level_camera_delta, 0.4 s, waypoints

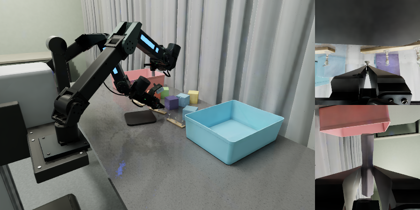R -24 234 1108, -44 24 86, -90 -10 -43, 20. L 23 429 995, 77 54 35, -41 0 91, 4. Camera 470, 0 39 92, 100 1 0

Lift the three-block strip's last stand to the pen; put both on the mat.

R500500500500500500480 L440438575487509461496
